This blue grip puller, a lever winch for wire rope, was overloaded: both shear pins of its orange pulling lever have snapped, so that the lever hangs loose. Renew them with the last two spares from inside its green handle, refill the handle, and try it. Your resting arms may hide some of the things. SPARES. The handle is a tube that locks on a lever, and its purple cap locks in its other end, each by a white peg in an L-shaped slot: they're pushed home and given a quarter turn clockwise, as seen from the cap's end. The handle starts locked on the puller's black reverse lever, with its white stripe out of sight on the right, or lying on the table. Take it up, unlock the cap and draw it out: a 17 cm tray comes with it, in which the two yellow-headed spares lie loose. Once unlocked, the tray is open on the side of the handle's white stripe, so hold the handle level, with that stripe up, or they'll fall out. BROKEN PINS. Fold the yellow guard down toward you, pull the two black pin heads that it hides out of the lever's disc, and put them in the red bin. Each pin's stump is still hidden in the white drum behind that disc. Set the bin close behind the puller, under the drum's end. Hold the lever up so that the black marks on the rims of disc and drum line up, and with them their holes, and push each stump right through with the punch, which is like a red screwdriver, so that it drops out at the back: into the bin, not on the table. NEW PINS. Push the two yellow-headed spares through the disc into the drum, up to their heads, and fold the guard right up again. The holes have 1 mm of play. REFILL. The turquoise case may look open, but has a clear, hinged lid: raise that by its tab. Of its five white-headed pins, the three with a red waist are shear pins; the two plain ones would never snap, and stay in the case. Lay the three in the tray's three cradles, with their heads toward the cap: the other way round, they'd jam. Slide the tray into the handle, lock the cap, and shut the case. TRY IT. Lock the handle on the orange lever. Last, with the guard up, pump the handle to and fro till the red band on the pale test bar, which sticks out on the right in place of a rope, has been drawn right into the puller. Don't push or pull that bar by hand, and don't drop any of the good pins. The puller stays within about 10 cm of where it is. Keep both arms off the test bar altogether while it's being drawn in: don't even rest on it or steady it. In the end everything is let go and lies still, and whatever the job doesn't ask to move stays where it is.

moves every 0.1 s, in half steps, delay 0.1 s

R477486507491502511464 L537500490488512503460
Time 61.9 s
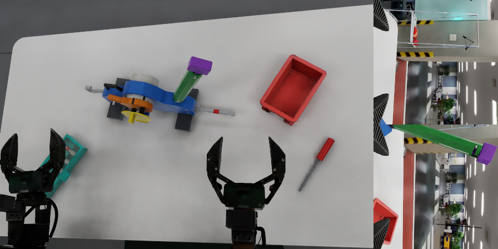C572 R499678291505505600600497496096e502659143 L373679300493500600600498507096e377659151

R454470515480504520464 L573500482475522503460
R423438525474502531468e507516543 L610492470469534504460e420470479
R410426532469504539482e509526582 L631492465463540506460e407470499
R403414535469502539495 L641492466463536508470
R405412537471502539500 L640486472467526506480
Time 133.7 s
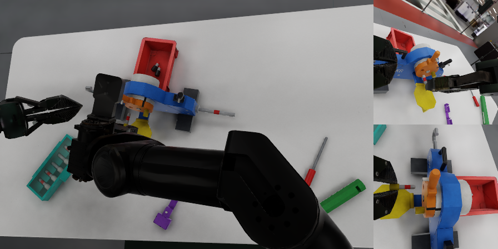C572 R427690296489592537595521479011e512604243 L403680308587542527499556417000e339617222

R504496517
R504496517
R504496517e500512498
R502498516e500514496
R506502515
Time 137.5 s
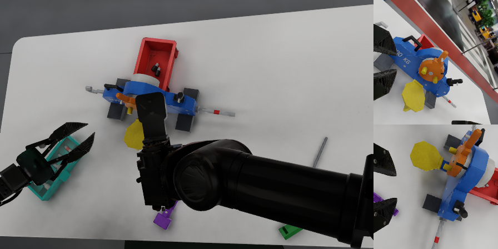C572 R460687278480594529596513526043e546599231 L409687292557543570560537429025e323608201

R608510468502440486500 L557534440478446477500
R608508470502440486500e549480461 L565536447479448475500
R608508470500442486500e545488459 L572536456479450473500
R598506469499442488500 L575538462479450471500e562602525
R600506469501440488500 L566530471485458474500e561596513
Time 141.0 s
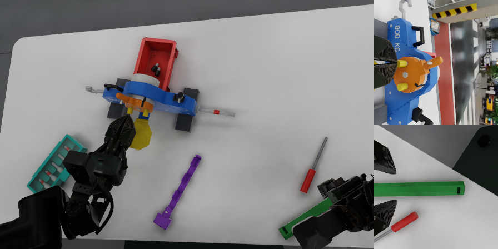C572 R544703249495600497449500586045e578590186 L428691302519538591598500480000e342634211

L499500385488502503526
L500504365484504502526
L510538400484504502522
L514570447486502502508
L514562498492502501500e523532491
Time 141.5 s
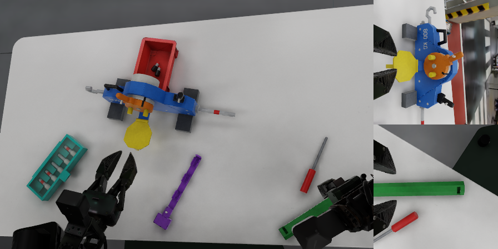C572 R544703249495600497449500586045e578590186 L428697279518549585598500479025e338633206

L513540526e522526499
L509522543
L511522542
L509488525
L505456509
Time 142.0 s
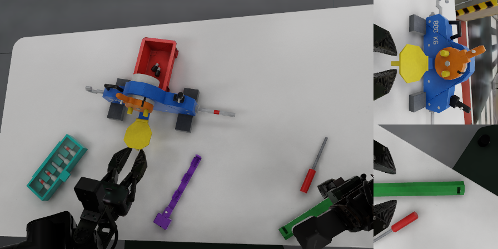C572 R544703249495600497449500586045e578590186 L430704286519551584598500478025e342637206

L507438509
L506440517
L509440529
L510444537
L513450546
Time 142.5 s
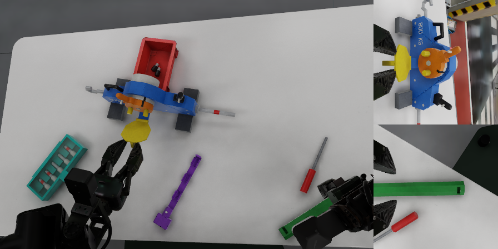C572 R544703249495600497449500586045e578590186 L431692290519551584598500478025e341633210

L514456552
L516468554e518504520
L516476556e522508519
L510486533
L505492513
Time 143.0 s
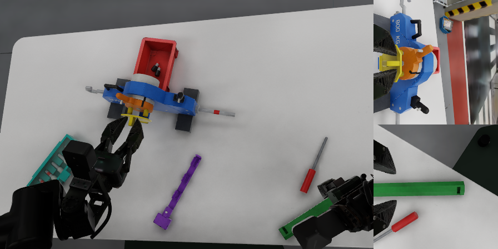C572 R544703249495600497449500586045e578590186 L433685301519550584598500478025e343632214

L504496502
L504496502
L496484469502498500500
L485472436
L452500410502478500475
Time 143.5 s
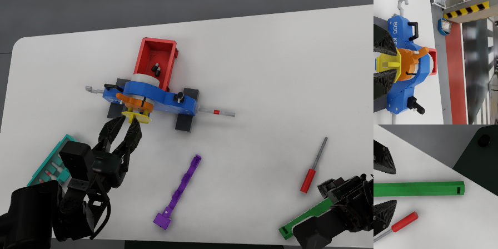C572 R544703249495600497449500586045e578590186 L432682296517549585598500480025e342634211

L421528404502458500475
L413556395498450500483
L407558401500446500500
L409560403502446500500e531578375
L406562405502444502500e554592309
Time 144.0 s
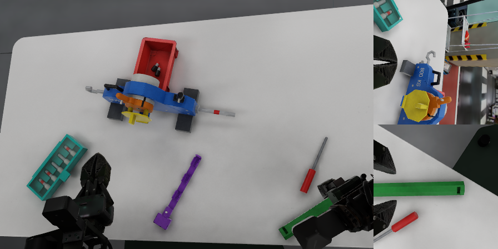C572 R544703249495600497449500586045e578590186 L410689275479543588597500523000e344642194

L388568404500438500500e572578295
L379576401498434500500
L413584438496458502500
L451578484498482502500e551516441
L477544503500494502500e534510466
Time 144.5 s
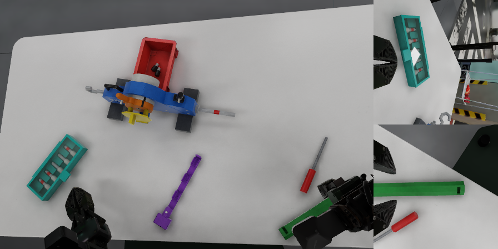C572 R544703249495600497449500586045e578590186 L389705261447541574581499558000e357655164

L487518492
hold
hold
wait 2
L493512511504500502500
L483524522507502505500
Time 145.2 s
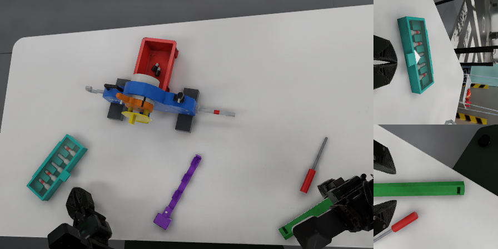C572 R544703249495600497449500586045e578590186 L387708261446541573580500560000e361656160

L472526529505500505500e526508487
L470520529504500504500e528508481
L465514520
L468510518
L476474515494500497500
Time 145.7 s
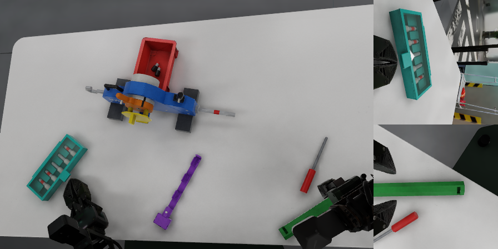C572 R544703249495600497449500586045e578590186 L380713268445538575581500559000e362656158

L482440514491500493500e478486483
L475418523489508489500e456474481
L463422526485514488500
L445424540485514490500
L440434545485510488500
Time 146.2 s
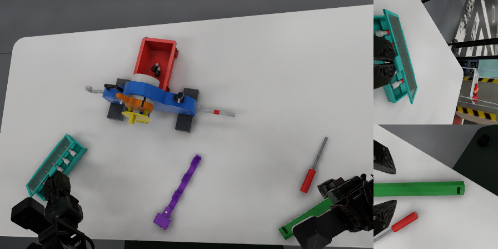C572 R544703249495600497449500586045e578590186 L374699272456554572585501552000e351650160

L433452553476504483500e452474547
L433468557466500480500e466484571
L459470538464504480520
L490476513464510482520
L513488493460510479517
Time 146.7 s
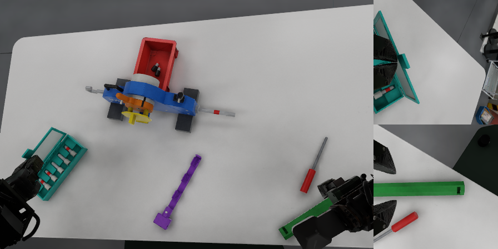C572 R544703249495600497449500586045e578590186 L365694278473581551589500546013e339643174

L515494490458508477507
L508514487468484478500e482474552
L503532478476460483500e472464533
L509550461478454485500
L505550460479454488500
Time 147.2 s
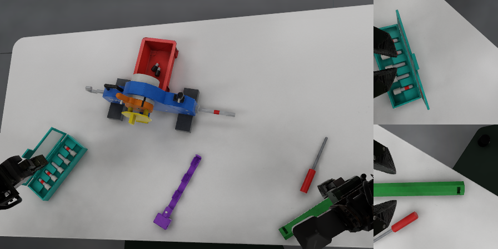C572 R544703249495600497449500586045e578590186 L368699273484596523577497564019e334637186

L508542465483462490500e484476518
L503532474487470494500e488480517
L504516486492486497500
L502506496
hold
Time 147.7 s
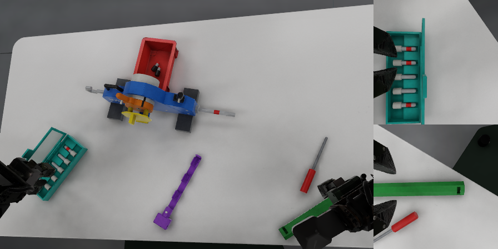C572 R544703249495600497449500586045e578590186 L369705267486598511561500579019e332633188

hold
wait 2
L500518498
L502534498
L502536498e495492507
L502532498e491484511
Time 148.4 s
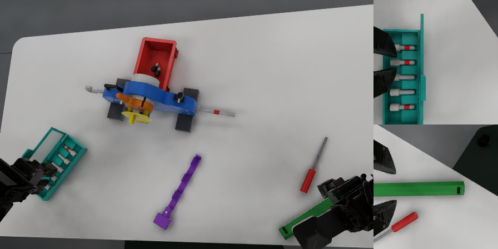C572 R544703249495600497449500586045e578590186 L370710267487599510561500579019e332634189

L496514500500500500480
L500506500500500500480
L498500502502500500487
L500500500502500500489
L500500500500500500489
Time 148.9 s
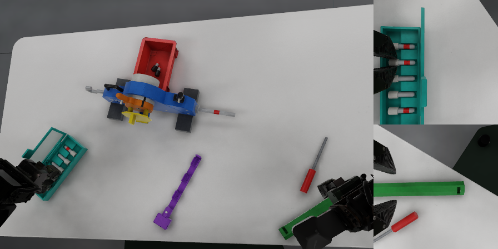C572 R544703249495600497449500586045e578590186 L369712267486598511561500579011e331632190

L500500500500500500489
L500472500
L500444500
L540436507502518500490
L582446507502536500490e503488543
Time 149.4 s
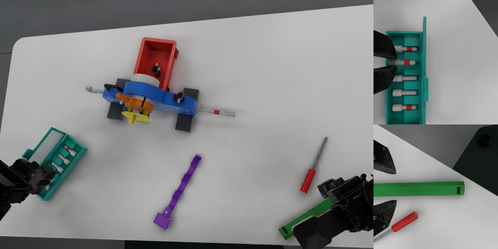C572 R544703249495600497449500586045e578590186 L371704267486598511564501577011e331630193

L620470508502550498490e517496562
L628490507500556500490
L636500506500558500490
L636500508502558500490
L634500509502558500490
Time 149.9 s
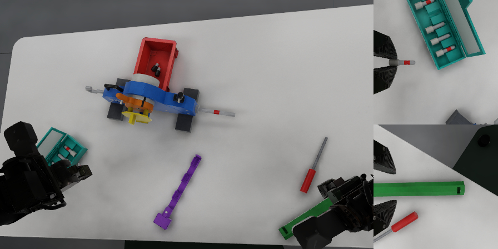C572 R544703249495600497449500586045e578590186 L403701268494599516593500538011e339632208

L634500509502556500490
L632500509502556500490e575500583
L632500507500556500490e583490586
L632498507500556500490
L634498507502556500490
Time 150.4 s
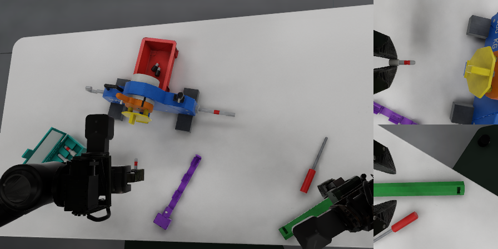C572 R544703249495600497449500586045e578590186 L437702269502599517599500488011e359632227

L632502507502556500490
L632506509502556500490e618454572
L588528508502538502490e587460548
L541548511504520504490
L510540503500506504490
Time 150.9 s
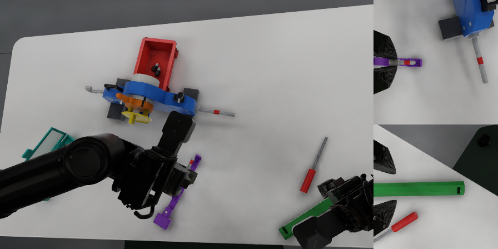C572 R544703249495600497449500586045e578590186 L463707270509598516587500451011e381627240

L504514498
hold
hold
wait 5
L498510500500502500490
L496522502
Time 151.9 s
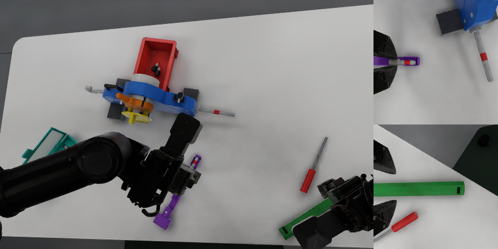C572 R544703249495600497449500586045e578590186 L464710270509598515587500450011e383628240

L494524501
L496522500
L500512500500502500514
L498506500500502500509
L498504500500500500507
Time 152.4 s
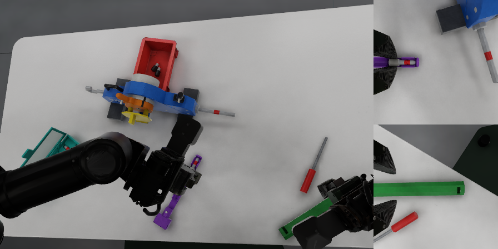C572 R544703249495600497449500586045e578590186 L463713270509599515586500449019e383628240

hold
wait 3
L498476500
L500454500
L466436500502484498500
L428430500502468498500e408480491
